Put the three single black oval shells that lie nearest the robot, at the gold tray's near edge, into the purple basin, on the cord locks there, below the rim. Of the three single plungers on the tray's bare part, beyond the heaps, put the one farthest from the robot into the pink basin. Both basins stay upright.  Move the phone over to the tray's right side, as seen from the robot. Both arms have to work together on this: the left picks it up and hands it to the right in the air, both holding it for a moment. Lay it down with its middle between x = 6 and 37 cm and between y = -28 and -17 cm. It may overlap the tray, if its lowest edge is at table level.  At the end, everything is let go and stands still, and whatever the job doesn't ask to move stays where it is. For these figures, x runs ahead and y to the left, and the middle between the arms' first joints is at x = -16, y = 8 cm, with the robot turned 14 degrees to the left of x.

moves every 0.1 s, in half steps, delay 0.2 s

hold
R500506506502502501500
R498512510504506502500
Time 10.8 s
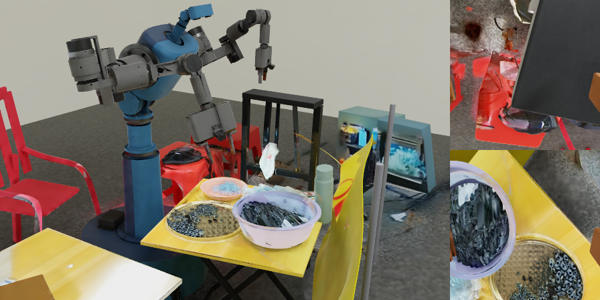C521 R499640603530595489413522455068 L543629826498600500467499406068

R498514510506510502500
R497518512507514503500
R497522514509518504500
R497524518509520506500
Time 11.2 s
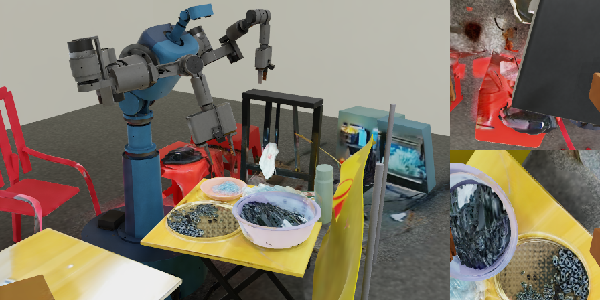C521 R499642603528595490410523462068 L543629826498600500467499406068

R496528520509522506500
R494532521510526506500
R493534523512528507500
R493536527512530507500
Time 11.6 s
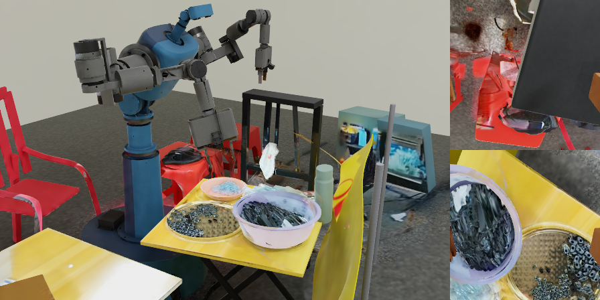C521 R498647607524597493404522481068 L543629826498600500467499406068

R491540529512534507500
R490542530511534509500
R487542531513536510500
R486544535513540512500
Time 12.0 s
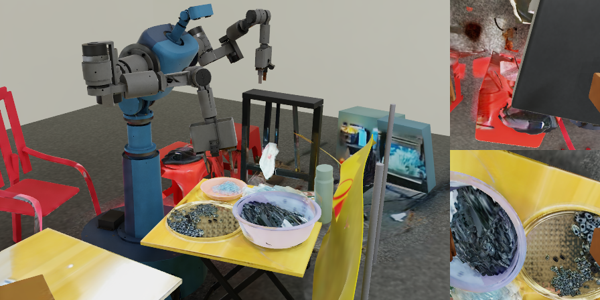C521 R496655612517598496402517508068 L543629826498600500467499406068

R484544534512540513500
R483544536510540513500
R480548539510544513500
R479546541510542513500
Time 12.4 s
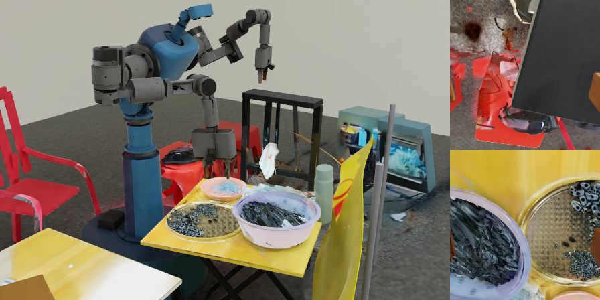C521 R494664618509600501409508540068 L543629826498600500467499406068

R476546542509542515500
R476546544508544516500
R473544545506544517500
R471542544506544517500
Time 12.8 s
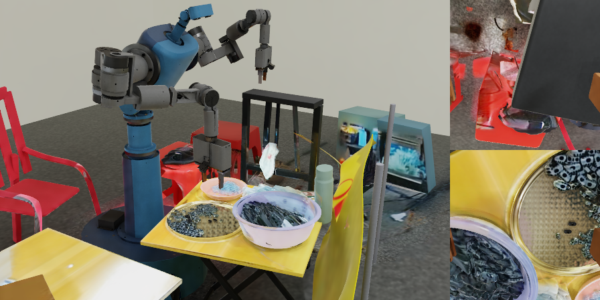C521 R489674626500600507428496569068 L543629826498600500467499406068

R471542544506544517500
R471540544503544519500
R469540545501544518500
R468536547501542518500
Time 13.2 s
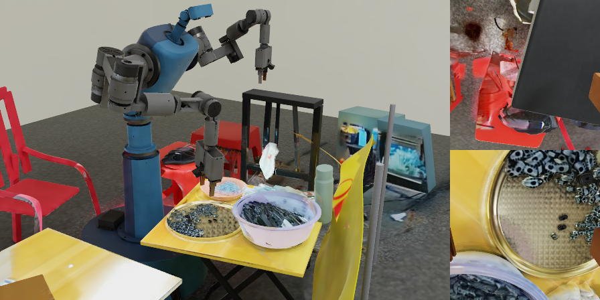C521 R484683635491599512458485590068 L543629826498600500467499406068

R467534545501540520500
R467532543501538520500
R467530543500536517500
R469528544500534517500
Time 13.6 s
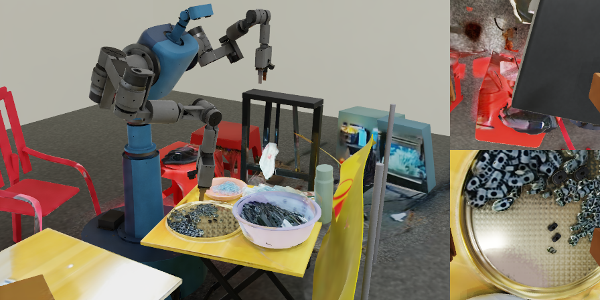C521 R477691643482597517493482598068 L543629826498600500467499406068

R468526541499532519500
R470522537497532518500
R472520538496530516500
R473518534497526514500
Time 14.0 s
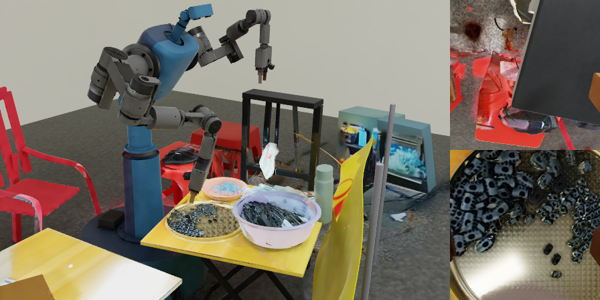C521 R471696651475594521522484596068 L543629826498600500467499406068

R475516531498522514500
R477514530497520512500
R481512527498518510500
R483510521498514510500
